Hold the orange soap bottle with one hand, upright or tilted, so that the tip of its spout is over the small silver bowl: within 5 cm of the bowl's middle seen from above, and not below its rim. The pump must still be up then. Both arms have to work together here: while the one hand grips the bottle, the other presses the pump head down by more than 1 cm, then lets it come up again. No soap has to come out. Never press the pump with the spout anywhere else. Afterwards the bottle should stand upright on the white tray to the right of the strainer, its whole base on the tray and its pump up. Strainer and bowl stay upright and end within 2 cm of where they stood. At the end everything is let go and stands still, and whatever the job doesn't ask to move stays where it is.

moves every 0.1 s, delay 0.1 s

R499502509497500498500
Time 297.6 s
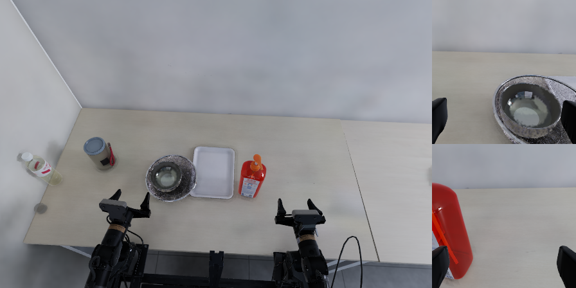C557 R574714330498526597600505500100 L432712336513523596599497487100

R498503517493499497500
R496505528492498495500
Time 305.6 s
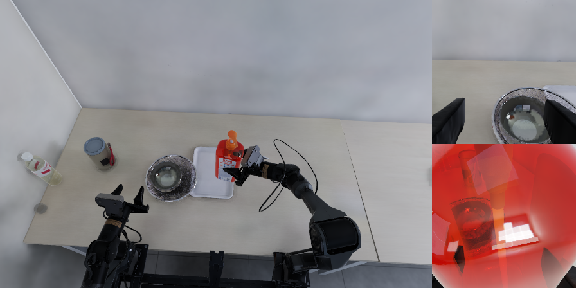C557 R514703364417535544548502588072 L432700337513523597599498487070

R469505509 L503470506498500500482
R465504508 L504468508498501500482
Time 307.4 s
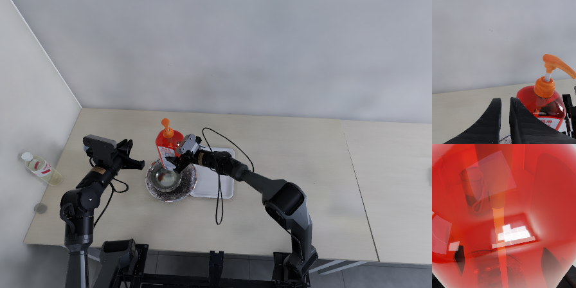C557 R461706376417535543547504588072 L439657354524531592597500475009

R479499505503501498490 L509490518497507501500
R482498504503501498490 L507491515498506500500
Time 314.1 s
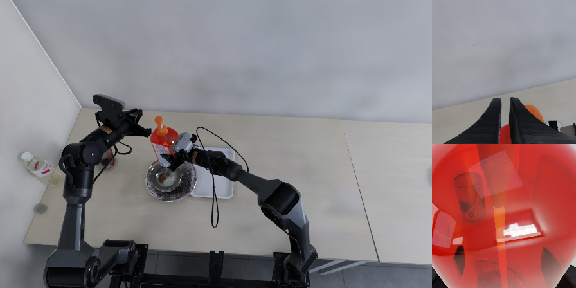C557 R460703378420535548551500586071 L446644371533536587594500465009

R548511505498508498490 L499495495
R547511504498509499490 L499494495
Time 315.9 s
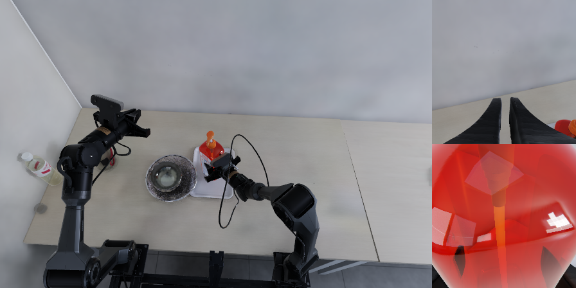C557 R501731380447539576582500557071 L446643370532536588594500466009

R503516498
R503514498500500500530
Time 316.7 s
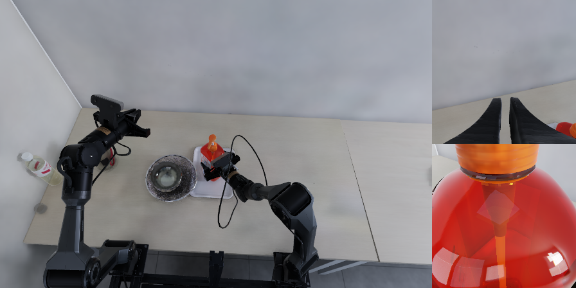C557 R500730381446533578582500557099 L446643370532536588594500466009

R510512487497500497500
R516504480
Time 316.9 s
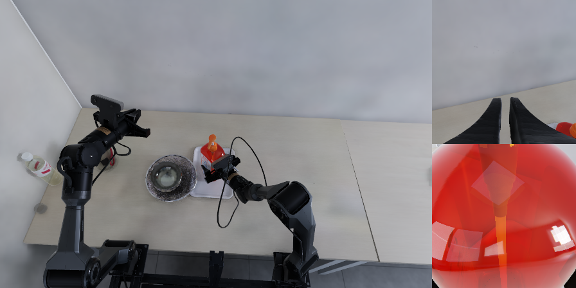C557 R501733380447536577582500557099 L446643370532536588594500466009

R521494472
R523484470
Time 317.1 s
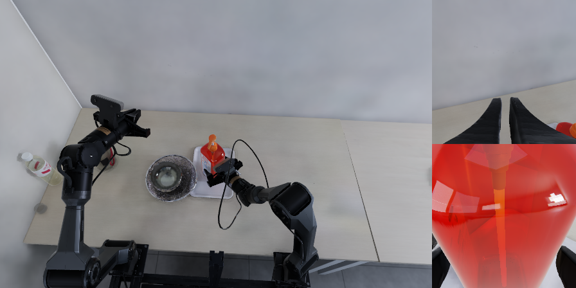C557 R505735376448539576582500557099 L446643370532536588594500466009

R519483474502500502500
R517477476504500503500
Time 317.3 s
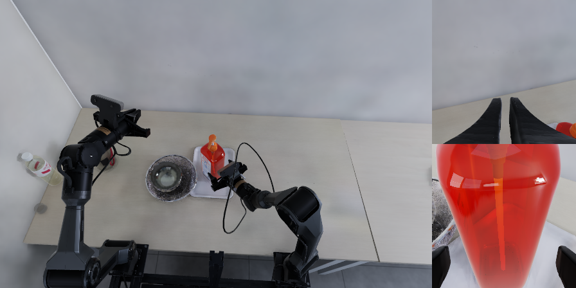C557 R508733371448539576582500557099 L446643370532536588594500466009

R515473478504500504500
R514472480504500504500
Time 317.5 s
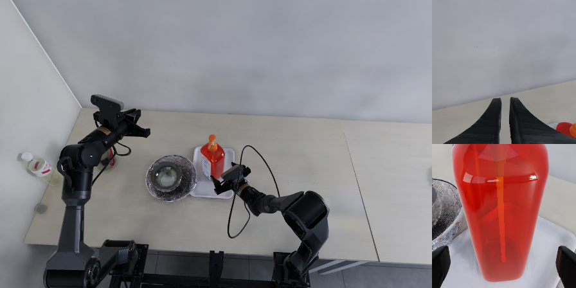C557 R511730367447537576582500557099 L446643370532536588594500466009

R509480487503500502500
R507484490503500502500
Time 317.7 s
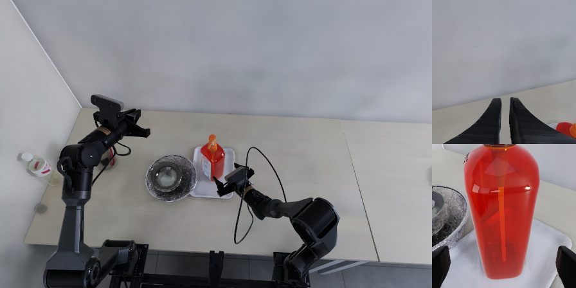C557 R513725364446534577582500557099 L446643370532536588594500466009

R507485491
R507486490
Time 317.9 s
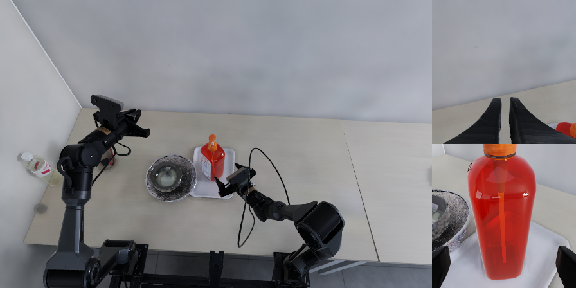C557 R514723363446532578582501557099 L446643370532536588594500466009

R506488491502500500500
R505491492
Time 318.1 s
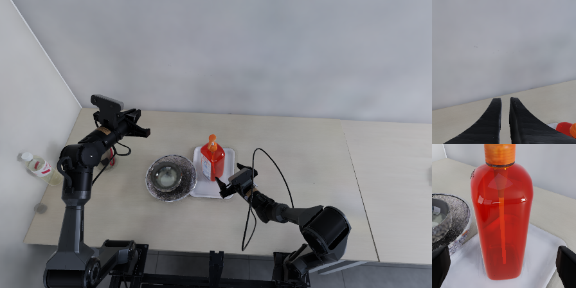C557 R515720361446531578582501557099 L446643370532536588594500466009

R504493493
R504493494501500500500
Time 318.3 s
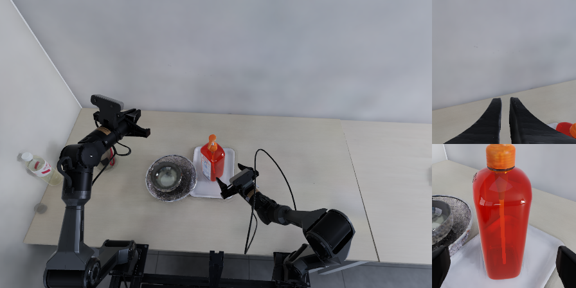C557 R516719360446530578582500557099 L446643370532536588594500466009

R504493494
R504493494
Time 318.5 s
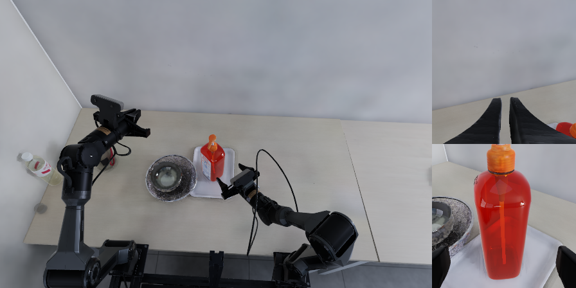C557 R517717359446529579582500557099 L446643370532536588594500466009

R502495496
R501498497
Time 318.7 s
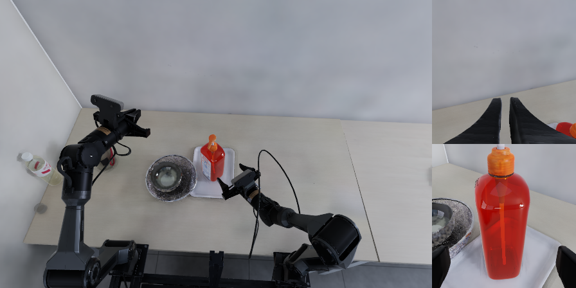C557 R517716359445529579582500557099 L446643370532536588594500466009

R501499498
hold
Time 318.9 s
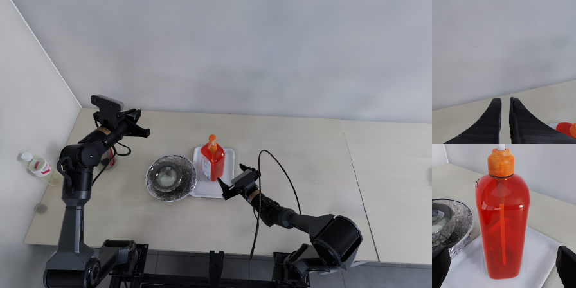C557 R517716358445529579582500557099 L446643370532536588594500466009

hold
hold
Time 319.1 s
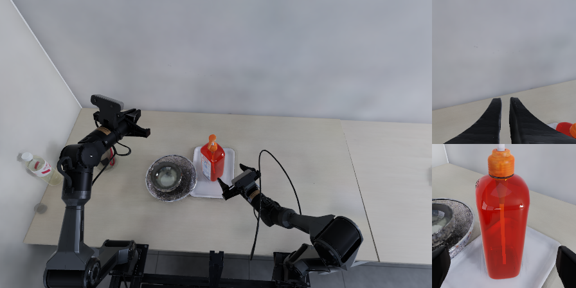C557 R517716358445529579582500557099 L446643370532536588594500466009

hold
hold
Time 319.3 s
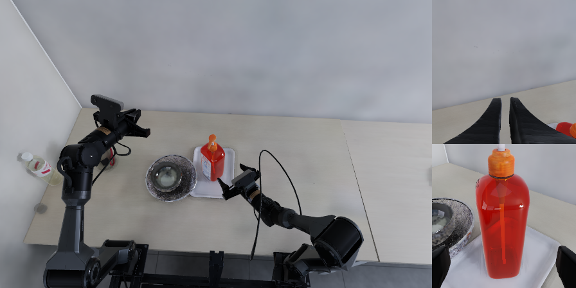C557 R517716358446529579582500557099 L446643370532536588594500466009

hold
hold
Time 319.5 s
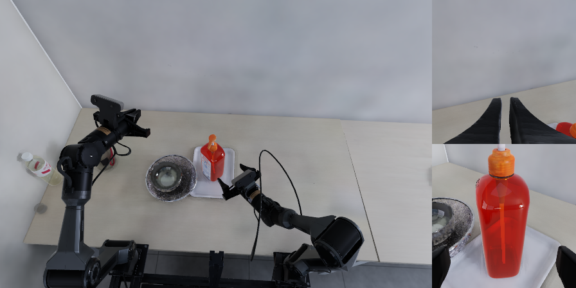C557 R517716358446529579582500557099 L446643370532536588594500466009

hold
hold
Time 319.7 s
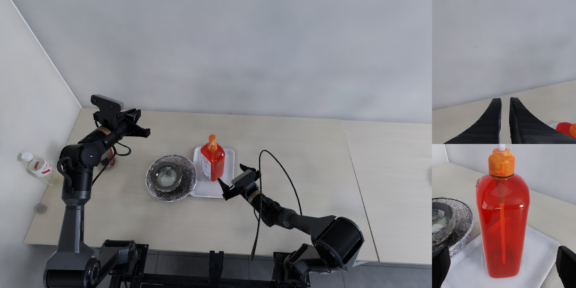C557 R517716358446529579582500557099 L446643370532536588594500466009

hold
hold
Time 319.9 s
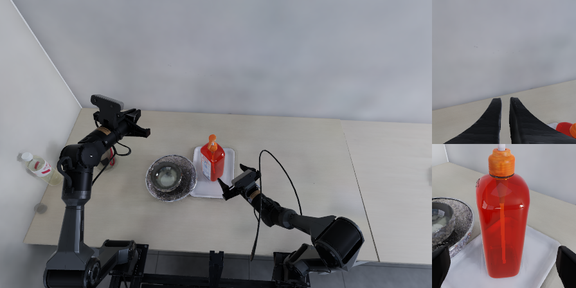C557 R517716358446529579582500557099 L446643370532536588594500466009

hold
hold
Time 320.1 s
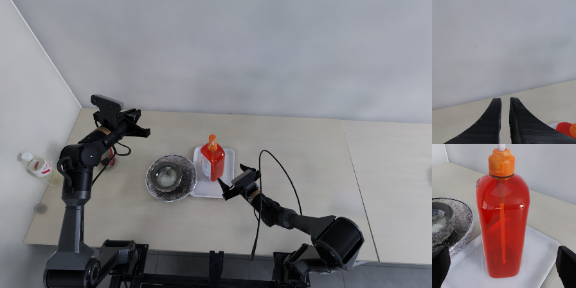C557 R517716358446529579582500557099 L446643370532536588594500466009

hold
hold
